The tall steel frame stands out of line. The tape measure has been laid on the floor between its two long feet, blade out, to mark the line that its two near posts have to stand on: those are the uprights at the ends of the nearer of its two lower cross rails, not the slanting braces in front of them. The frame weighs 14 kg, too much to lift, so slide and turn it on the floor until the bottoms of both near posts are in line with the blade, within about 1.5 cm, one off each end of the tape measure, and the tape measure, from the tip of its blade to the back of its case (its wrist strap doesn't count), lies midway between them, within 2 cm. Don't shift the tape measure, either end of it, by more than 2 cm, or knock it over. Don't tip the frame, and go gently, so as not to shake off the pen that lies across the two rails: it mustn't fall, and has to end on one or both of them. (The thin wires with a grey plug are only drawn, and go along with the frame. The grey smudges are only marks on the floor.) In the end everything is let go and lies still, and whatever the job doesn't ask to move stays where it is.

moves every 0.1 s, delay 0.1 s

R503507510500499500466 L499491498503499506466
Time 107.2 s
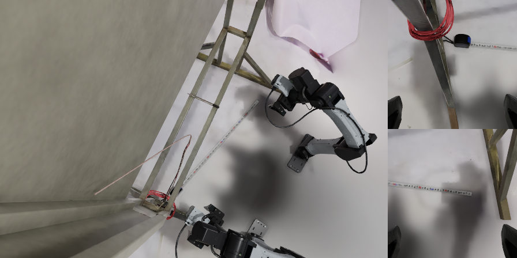C576 R585771351460588527556500583098 L504771230458587526558504582098

R505514521500498501466 L497482497507498511466
R507521530501497502483 L497472496510498516483
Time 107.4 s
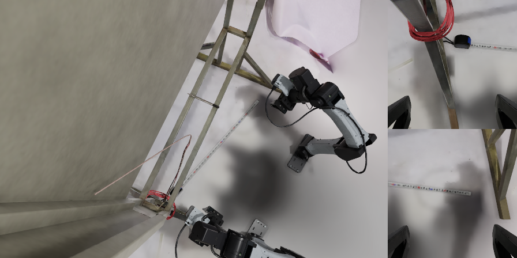C576 R587773354460587528557500582064 L502770230455585527557505582065

R506523531500494502500 L499465495511498517500
R504521525500493501500 L500469497510499515500
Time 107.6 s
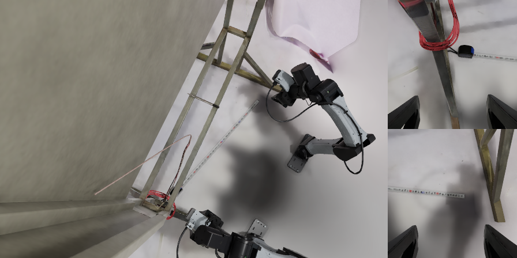C576 R588776359460587529558500581064 L501766229448580529555506583065

R502521526500492502500 L498470499510500514500
R502522528500492503500 L495470499511500514500
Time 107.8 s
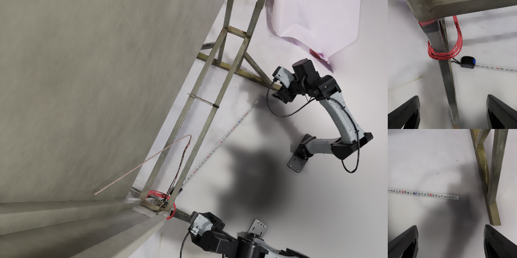C576 R590780365459587528556499583064 L500760228439572532553507585065

R503521526500493502500 L496472500510500513500
R502523526500493502500 L496472502511500513500
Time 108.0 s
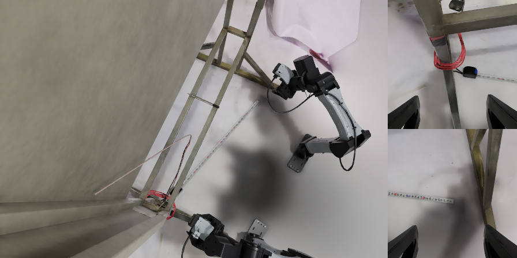C576 R591784371459587528555500583064 L498755227433565535551507586065

R501523528500493503500 L494471503511500514500
R502522526500493503500 L494473502511500513500
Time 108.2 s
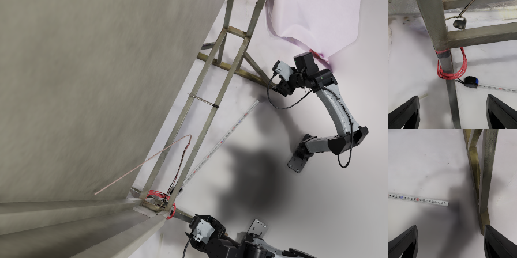C576 R592788376457586528554500584064 L496750228427557537550508586065

R501525526500493503500 L492475504511500513500
R499525527500493503500 L489475506511500514500
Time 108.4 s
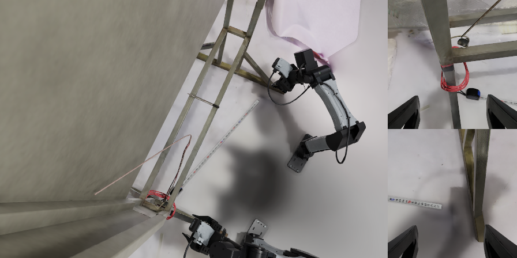C576 R593792381456586527552500585064 L494746228422549539549507587065

R499523524500494503500 L490478506511500512500
R497527524499494503500 L488481506511499512500
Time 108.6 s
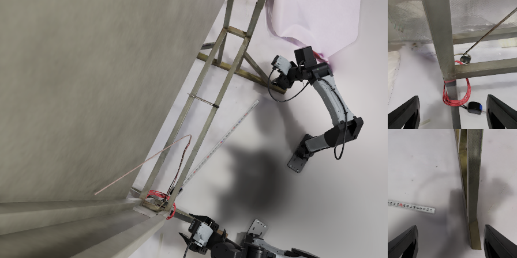C576 R593796386455586526551500586064 L491742229418540541548507588065

R495528525500494503500 L485482508511499513500
R494528522500495503500 L486485508510499511500
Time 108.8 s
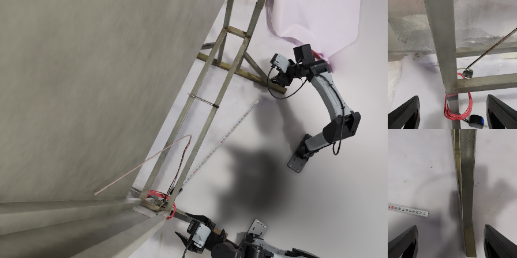C576 R593800391454585526549500587064 L487739230415530542546507588065

R491532518499495503500 L484489508510499511500
R487533517499495503500 L481489510511498513500
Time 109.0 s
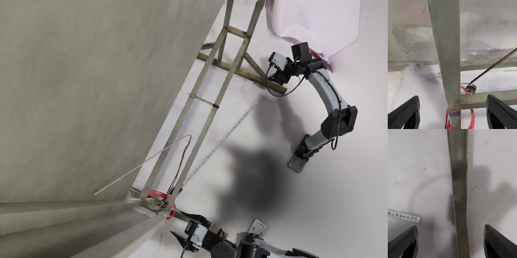C576 R592805395453584526548499588064 L484737231412522543545506589065

R486531514499496503500 L483492510510498511500
R485530509498496503500 L485496508509498509500
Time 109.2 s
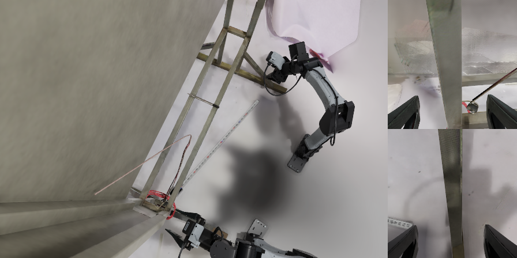C576 R591811398452584526547500588064 L480735233411511544545505589065

R485525506499496503500 L485497506508498508500
R485521504499496503500 L486500506507498507500
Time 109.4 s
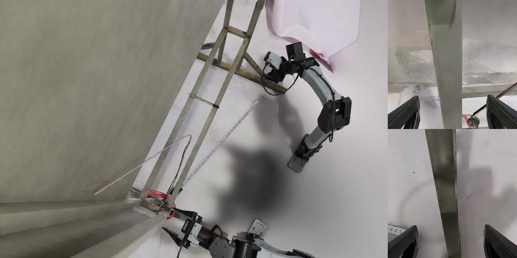C576 R590814401451583526546499589064 L478733234410503543544504590065

R485519501498496503500 L488502506506498505500
R487513498498497502500 L492502504504499503500
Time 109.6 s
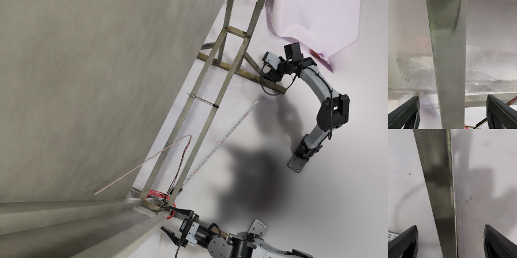C576 R588817402451583526546500589064 L476733235410498543543503590065

R487512498499497502500 L494501503503499502500
R488510498499497502500 L494499503503499502500
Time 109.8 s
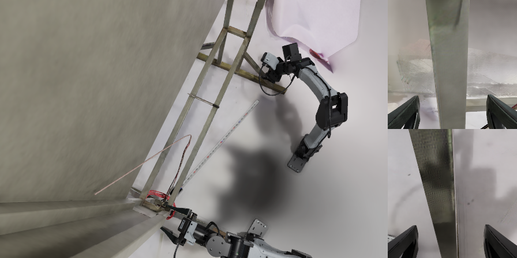C576 R588819402451583525545500589064 L475734236409497542542502591065

R488511498498498502500 L494499504503500502500
R489512498498498502500 L494499504503500502500
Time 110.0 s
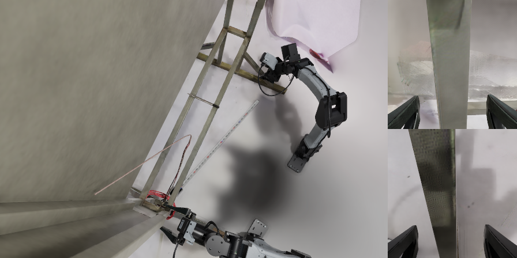C576 R587820402450583525544499590064 L473733236409495542542502591065

R489512498498498502500 L495500504502500502500
R489512498498498502500 L495499504502500503500
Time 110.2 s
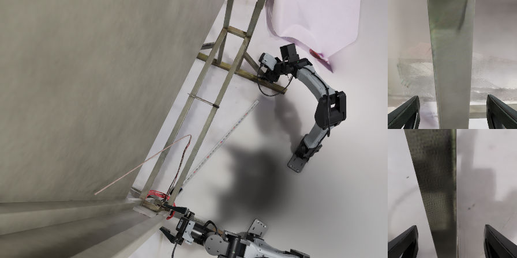C576 R586821403450583525544499590064 L473733236409494542542501591065

R490510498498498502500 L496500503
R491507497498499502500 L498501502
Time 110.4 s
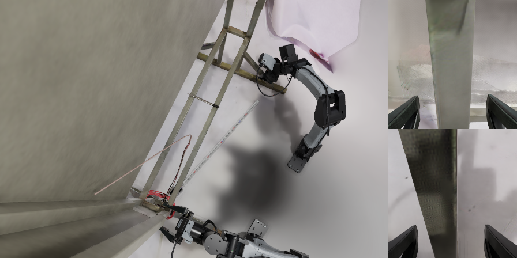C576 R585822403450583525544499590064 L472733237409492541541501591065

R493505496498499502500 L500500502
R493504496498499502500 L500499502
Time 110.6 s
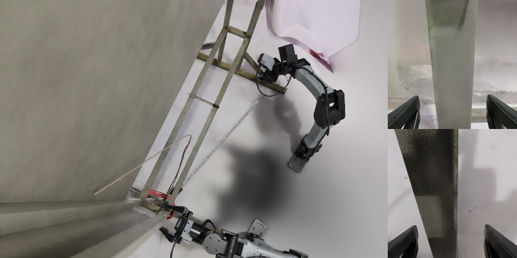C576 R585823403450583525543499590064 L471733237409492541541501591065

R493503496 L501499502
R493503496 L501499502
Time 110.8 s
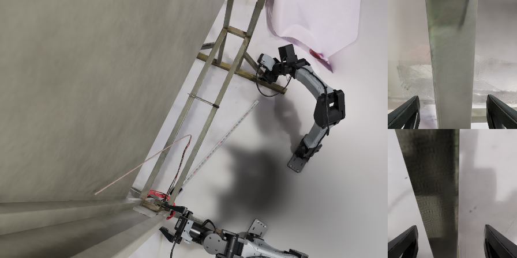C576 R585823403450583525543499590064 L471733237409491541541501591065

R494503497
R497503498
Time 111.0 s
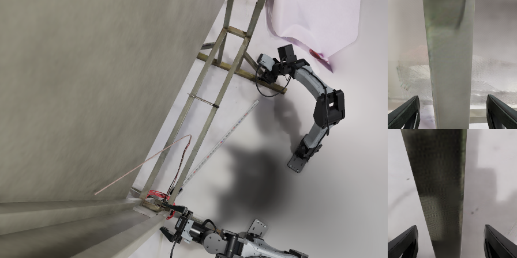C576 R584823402449583524543500590064 L471733237409491542542501591065

R498502499
hold
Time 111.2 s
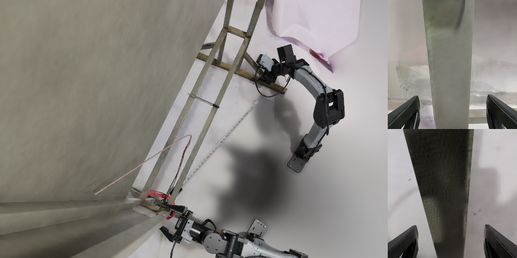C576 R583824402448582523543501590064 L471733237409491541542501591065

hold
hold
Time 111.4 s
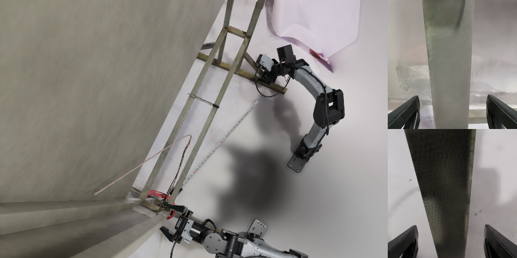C576 R583824402448582523543502590064 L471733237409491542542501591065

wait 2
R500500500500500500460 L500499499500500500460
R500500500500500500460 L499499498500500500460
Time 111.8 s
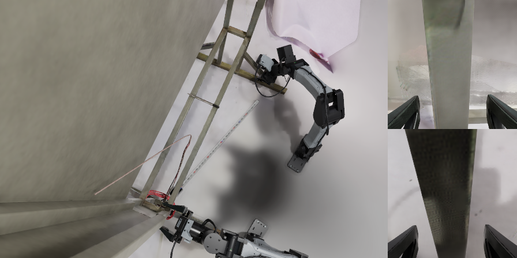C576 R583824402448582523543502590044 L471733237409491542542501591044

R500500500500500500460 L499499498500500500460
R500499498499500500475 L500499500500501500474
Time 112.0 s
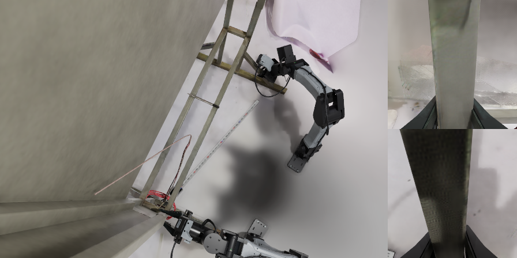C576 R583824403449582524543500590022 L471733237409491540540501592027

R511500496497503498479 L505493510500506502475
R522501495496507496479 L509488519501511504475
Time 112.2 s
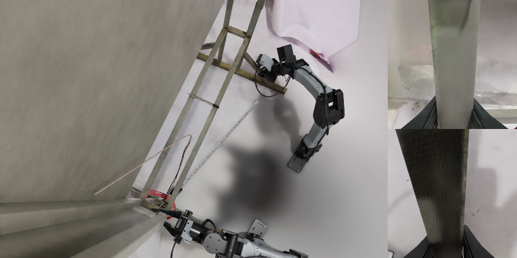C576 R584824403449582524543500590022 L471733237409491540540501592027

R531500495495510494479 L513483526501515505490
R539501492494513492490 L517478534501519507490
R543501491493515491490 L519476538501521508490
R547500490493516490490 L522474541501523509490
R550500490492517490490 L523473543501524509490
R552500489492518489490 L525471545501525509490
R552500489492518489490 L524471545501525509490
R553501488493518489490 L525471544501525510490
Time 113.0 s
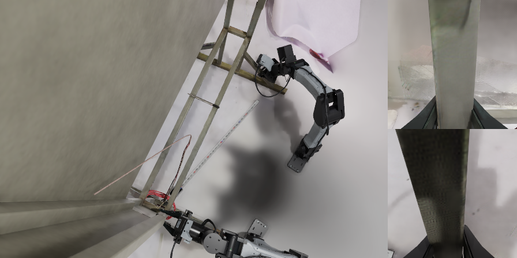C576 R584824403449583524543500590022 L471733237409491540540501592027

R553501488493518489490 L525471544501525510490
R553501487493518490490 L525471544500526509490
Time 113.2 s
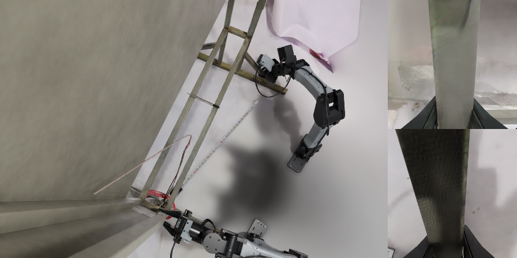C576 R584824402449583524543500590022 L471733237409491540540501592027

R553501487493519490490 L526471543500526509490
R553502487493519490490 L526470543500526509490
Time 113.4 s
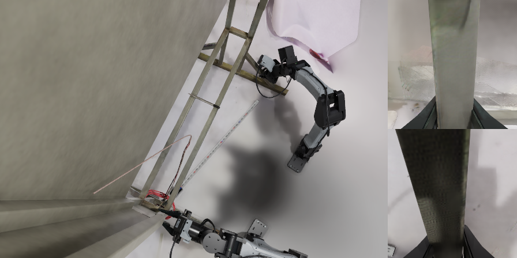C576 R585824401450583524544500590022 L470733237409490540540501592026

R553502486493519489490 L526470543500527509490
R553503486493519489490 L526470543500527509490
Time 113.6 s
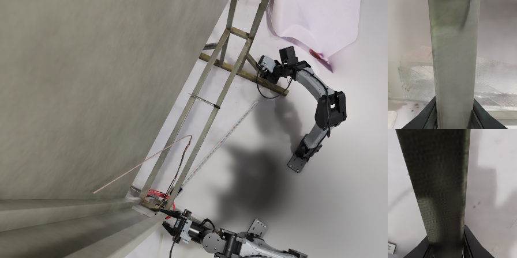C576 R586824401450583525545500589022 L470733237409490540540501591026

R553503486493519489490 L525470543500527509490
R553503486493519489490 L525470542500527509490
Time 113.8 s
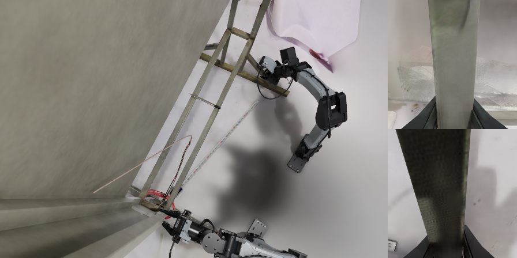C576 R587824400451583525545500589022 L470733237409490541541501591026

R553503485493519489490 L526470542500527509490
R552504485493519490490 L526470542500527509490
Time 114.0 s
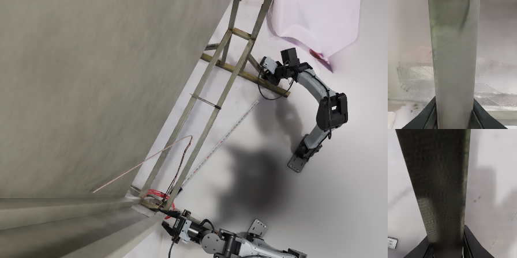C576 R588824399451583526546500589022 L470733237409490541542501591026

R552504485493519489490 L526469542500527509490
R552504485493519489490 L526470541500527509490
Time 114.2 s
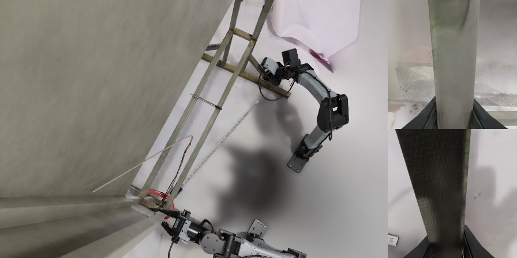C576 R589824398451583526547500588022 L469733237410490542542501591026

R551504485493519489490 L526469541500527509490
R551505485493519489490 L526469541500526509490
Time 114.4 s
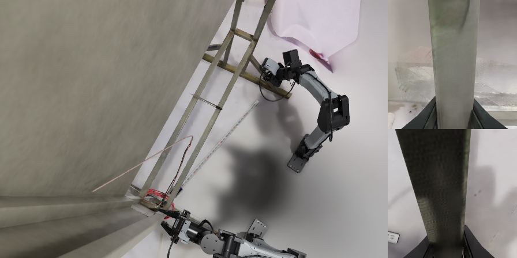C576 R590824397452583527548500588022 L469733237410490543543501590026

R551505485493519489490 L526469541500526510490
R551505485493519489490 L526469541500526510490
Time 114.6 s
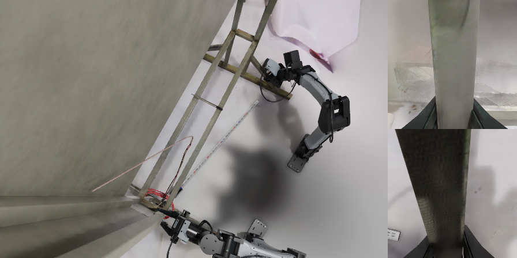C576 R591824397452583527548500588022 L469733237410490543543501590026

R551506484493519489490 L526469540500526509490
R551506484493519489490 L526469540500526509490
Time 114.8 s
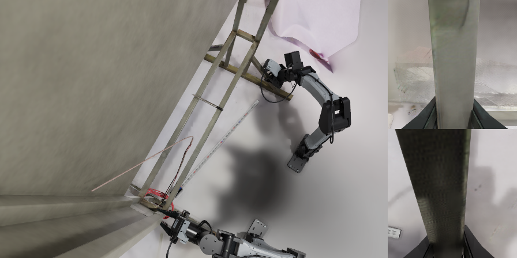C576 R592824396452583527549499587022 L469733237411490544544501590026

R551506484493519489490 L526469540500526509490
R551506484493519489490 L526469540500526510490
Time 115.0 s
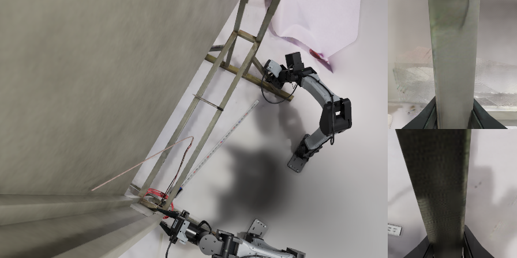C576 R593824395452583528550499587022 L468733237411490544544501590026

R551507484493519489490 L526469540500526510490
R551507484493519489490 L526469539500526509490
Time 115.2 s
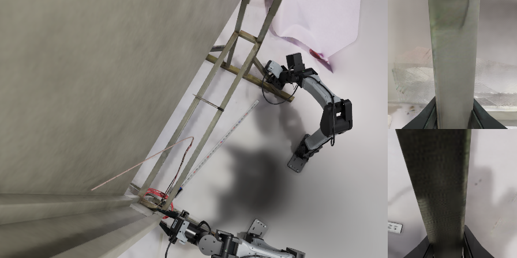C576 R594824394453584528550499586022 L468733238411490545545501589026

R551507484493519489490 L527469539500526509490
R550507484493519489490 L527468539500526509490
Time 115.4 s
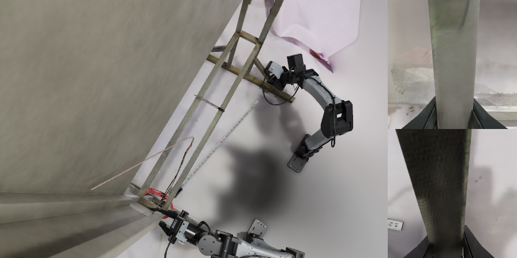C576 R595824393453584529551499586022 L468733238412490545546501589026

R550507484493519489490 L527468539500526509490
R550508484493519489490 L527468539500526509490
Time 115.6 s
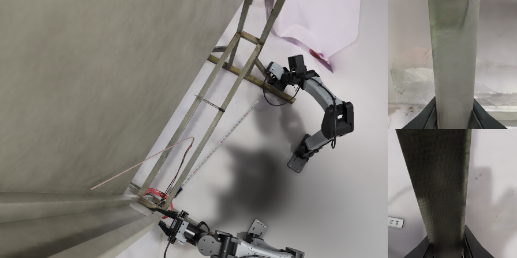C576 R596824392453584529552499586022 L468733238412490546546501589026

R550508484493519489490 L527468539500526510490
R550508484493519489490 L527468539500525510490
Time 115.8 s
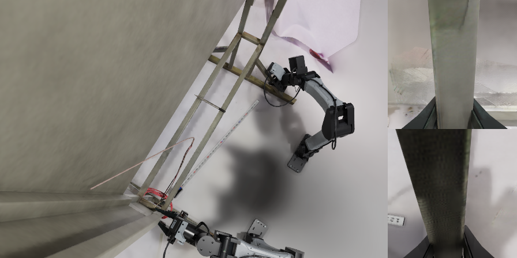C576 R597824391454584530552499585022 L467733238412490547547501588026

R539506488494515491490 L523473532500522508490
R529505492495512494490 L518478526500518506490
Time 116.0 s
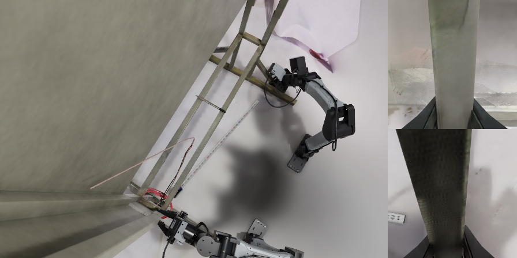C576 R597824391454583530553499585022 L467733238412490547547501588026

R521503495496509495490 L515482520500515504490
R515502495497507497490 L512485516500513503490
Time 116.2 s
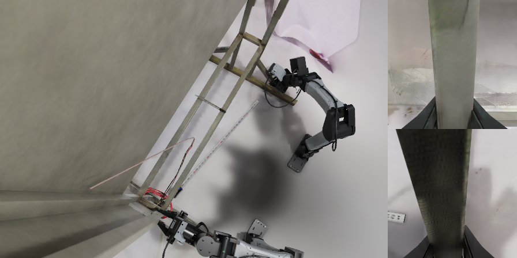C576 R597824391454584530553499585022 L467733238412490547547501588026

R511502496497505498490 L510487513500511503490
R509501496497504499490 L510488512500510502490
R507501497498503499490 L508490510500509502490
R504500497498502500490 L507491508500508501490
R501500498498501501490 L506493506500507501490
R498499498499500501490 L505494504500506500490
R496499498499499502490 L504496503500506500490
R496499498 L503497502500505499490
R496499498 L503497502500505499490
R496499498 L503497502500505499490
R496499498 L503497502500505499490
R496499498 L503497502500505499490
R497499499 L503497502500505499490
R497499499 L503497502500505499490
R497499499 L503497502500505500490
R497499499 L503497502500505500490
R496498499 L503497502500505499490
R497498500 L503497502500505499490
R497498500 L503497502500505500490
R497498500 L503497502500505500490
R497498500 L503497502500505499490
R509502499499504500490 L507492509500509501490
R520505497497508497490 L512486516500513503490
R529507495495511494490 L518481522500516505490
R536509493494514492490 L523476529501520507490
R540509492494516490490 L526473532501522508490
R544510491493518489490 L528471533500523509490
R546511491493518488490 L530470534500524509490
R548511490493519488490 L532468536500525510490
R549511489493519488490 L531468536500525510490
R549511488493520488490 L531468536500525510490
R550511487493520488490 L531468536500525510490
R551511486493520488490 L530468536500526510490
R553512484493521488490 L530468536500526510490
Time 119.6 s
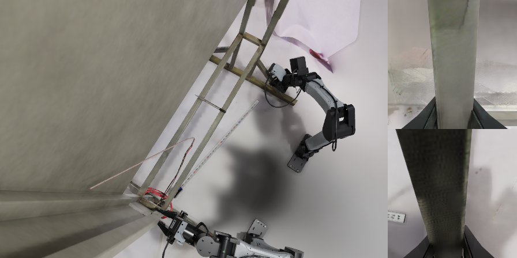C576 R597824391454584530553499585022 L467733238413490548548501588026

R554512483493521488490 L530469535500526509490
R555512482493521487490 L530469535500525509490
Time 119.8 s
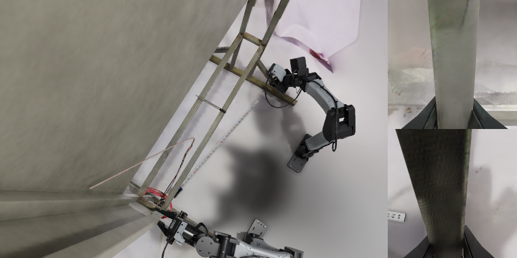C576 R598824390454584530553499585022 L467733238413490548549501587026

R554513482493521487490 L530469535500525510490
R555513482493521487490 L530468535500525510490
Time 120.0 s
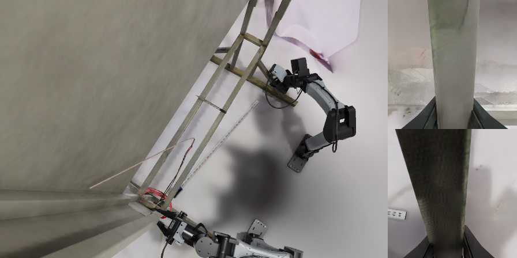C576 R598824389454584530554499584022 L467733238413490549549501587026

R555513481493521487490 L530469535500525510490
R556513481493521487490 L530468535500525510490
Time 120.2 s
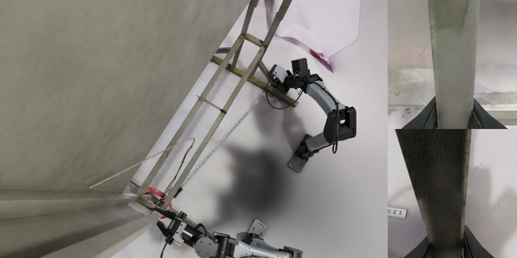C576 R599824389454584530554499584022 L466733238414490550550501587026

R556513481493522487490 L530469535500525510490
R556513481493522487490 L530469535500525510490
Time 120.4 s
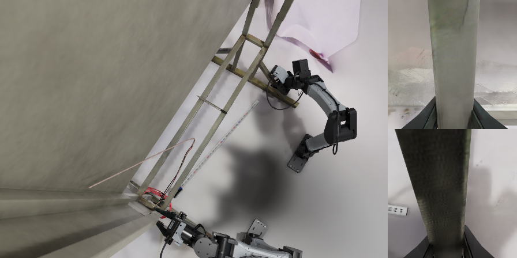C576 R600824388455584531555499583022 L466733238414490550551501586026

R556514481493522487490 L530469535500525510490
R555514481493522487490 L530468535500524510490
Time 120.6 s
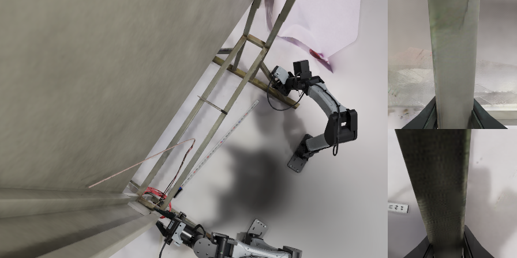C576 R601824387455584531556499583022 L466733238415490551551501586026

R555514481493522486490 L530468535500524510490
R555514481493522486490 L530468535500524510490
